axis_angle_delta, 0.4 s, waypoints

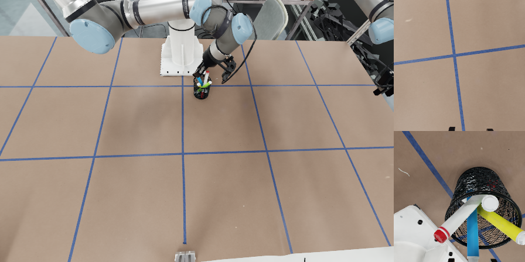R 226 74 134, -29 -39 -87, 86 -51 -6, 46. L 466 760 262, 9 5 -99, -14 -99 -6, 40. Camera 802 9 703, -41 7 -91, 6 100 5

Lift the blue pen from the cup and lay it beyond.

right position: 0.0 -0.1 -2.0; rotation: -0.90 0.31 -0.30 0.2
left gripper: 4.0
